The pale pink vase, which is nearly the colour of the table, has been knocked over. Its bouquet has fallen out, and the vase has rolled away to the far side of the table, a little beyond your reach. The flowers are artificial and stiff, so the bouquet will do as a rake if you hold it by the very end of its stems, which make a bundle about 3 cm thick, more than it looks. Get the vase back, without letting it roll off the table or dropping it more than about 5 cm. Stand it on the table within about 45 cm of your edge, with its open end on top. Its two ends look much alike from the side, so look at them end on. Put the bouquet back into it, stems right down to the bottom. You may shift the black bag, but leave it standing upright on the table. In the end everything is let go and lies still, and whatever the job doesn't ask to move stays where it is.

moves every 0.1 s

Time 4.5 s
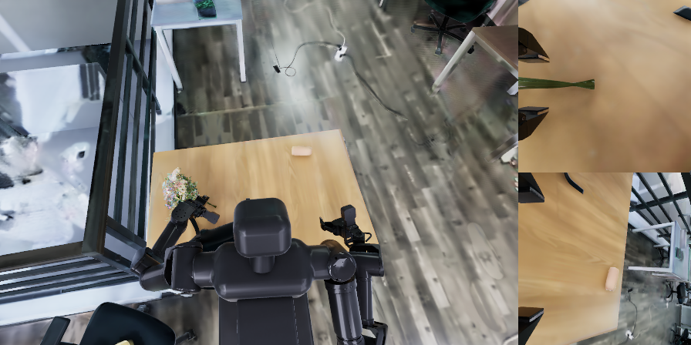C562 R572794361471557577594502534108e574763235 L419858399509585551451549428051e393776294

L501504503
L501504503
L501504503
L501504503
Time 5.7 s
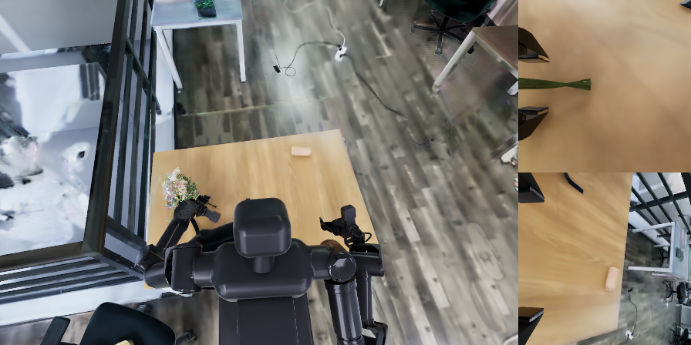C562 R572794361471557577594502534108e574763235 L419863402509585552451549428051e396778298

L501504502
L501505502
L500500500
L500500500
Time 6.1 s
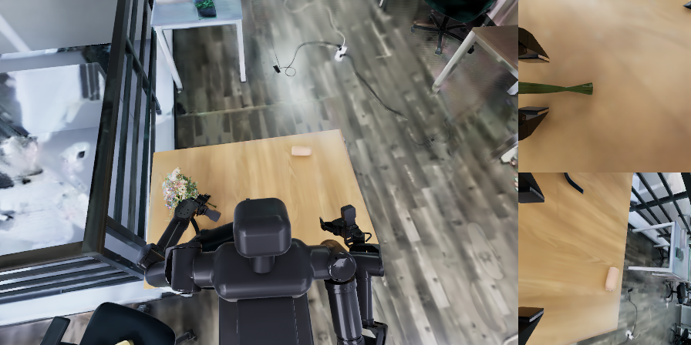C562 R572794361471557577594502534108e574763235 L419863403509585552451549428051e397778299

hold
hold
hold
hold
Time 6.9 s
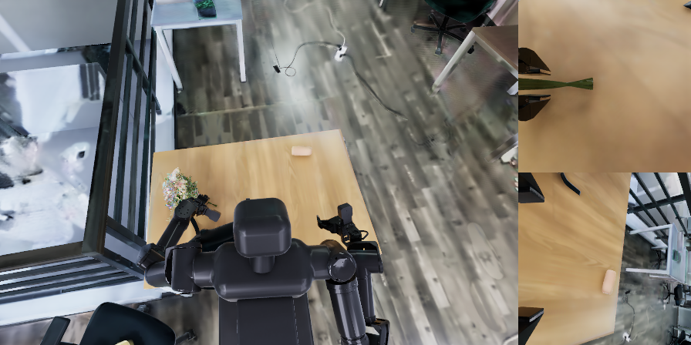C562 R569795364469556577593502535108e578763237 L419863404509585552451549428022e397778299

R487506505500497500500 L500500499500500500478
R487506505500497500500 L500500499500500500479
R491504504e517496506 L500500500500500500479
R492504505e520495507
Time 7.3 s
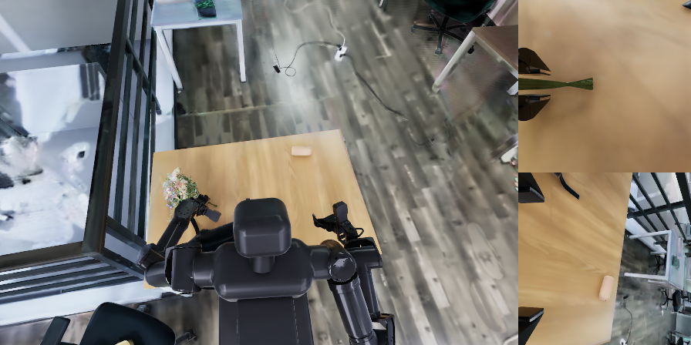C562 R565796366467555577592502538108e584762239 L420863403510585552451549428022e397778299

R489506505499498500500
R486505506500497501500
R487504508501497501500
R487504508e513502511
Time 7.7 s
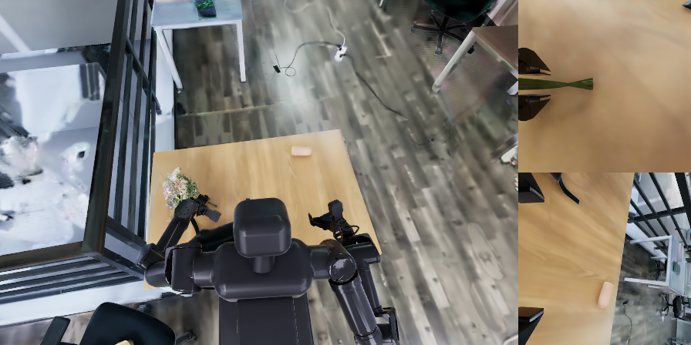C562 R560798369465555576591502541108e588763242 L420863403510585552451549428022e397778299

R487504508501498500500e514502512
R490503505
R491503505500498501500
R490504507501498501500
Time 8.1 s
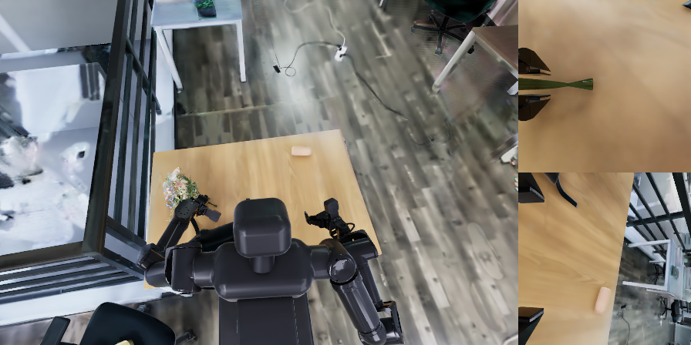C562 R556800371462554575590503544108e592764246 L419863403509585552451549428022e397778299

R488505508501498500500
R487504508501497500500
R487503508501497500500
R488504508500498500500
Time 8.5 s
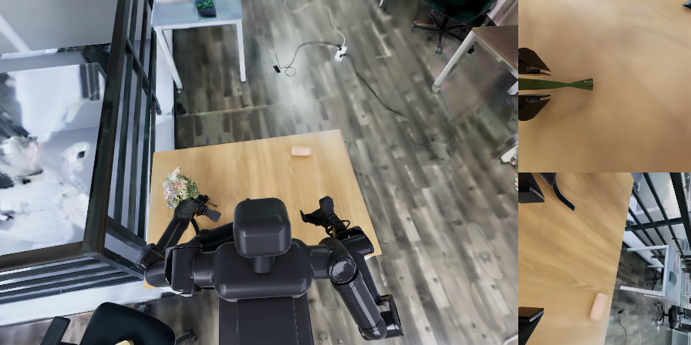C562 R551801374459553574588502547108e594767250 L419863403509585552451549428022e397778299

R491503505
R491503506501498501500e507502510
R489504507e508502512
R487505507500497500500
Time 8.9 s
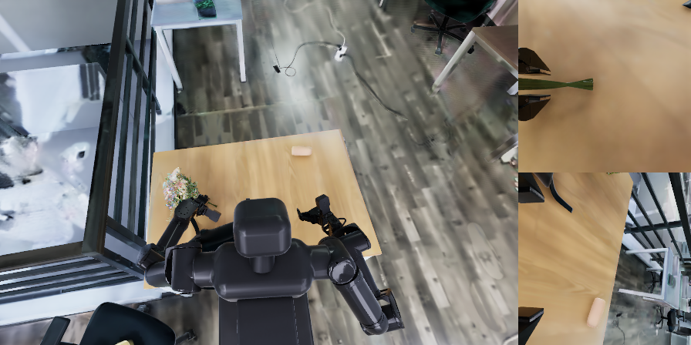C562 R547803377457553574587502549108e596768255 L419863403509585552451549428022e397778299

R486504507501497500500
R487505508501498500500
R487504508501498501500
R492502506
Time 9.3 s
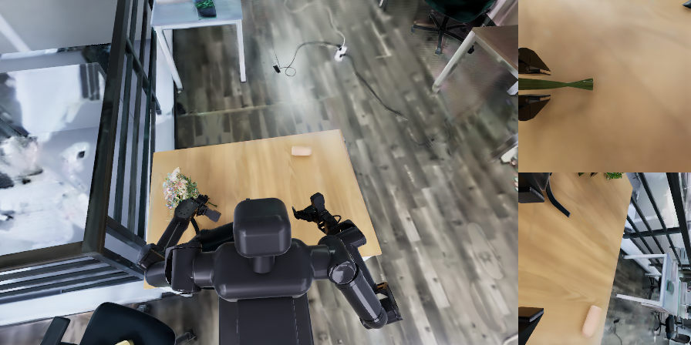C562 R542804379455552573586503551108e596771259 L419863403509585552451549428022e397778299

R492503506500498500500 L501495500
R489504507501498500500 L501490500
R488504508501497500500 L501487500
R487504507 L501487500500500499490
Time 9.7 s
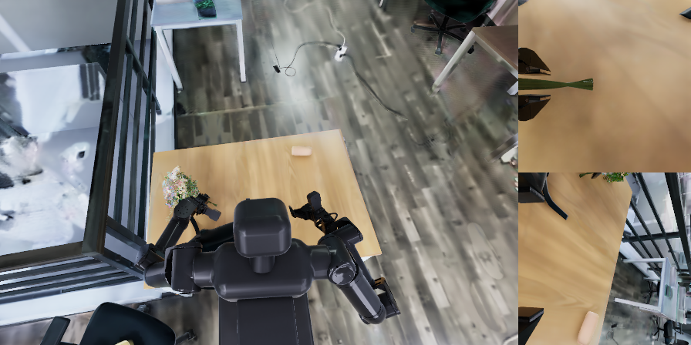C562 R538806382452551572584502554108e597773263 L420859403510585552451549428022e395777299

R487503508501498500500 L502487500
R487504508501497501500 L501487500
R492503506 L501492499500501499490
R491503506 L502492500
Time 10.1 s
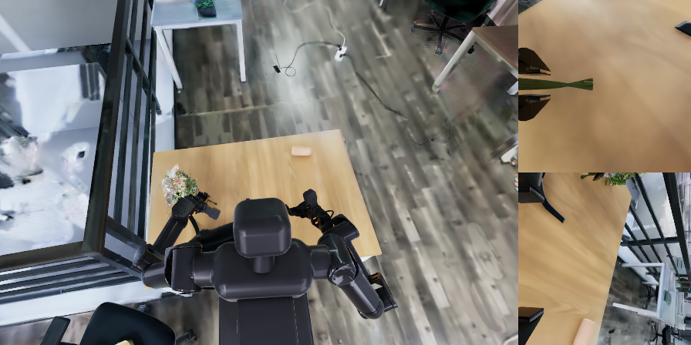C562 R534807384450550571582503556108e596776268 L421855403511585551451550429022e394776298

R489503507501498500500 L503490501
R487504508 L504488501500501499490
R487504508501497500500 L504488501
R487504508 L503488501499501499490
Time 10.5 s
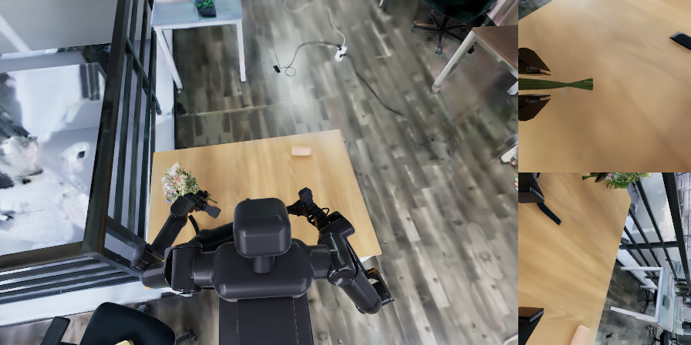C562 R529809387448549570581502559108e595778272 L422851404512585551450550429022e393776298

R488504508501498500500 L505488501
R491502505 L502491502
R491502505500498501500 L506492505500501499490
R489503507501498501500 L509492506
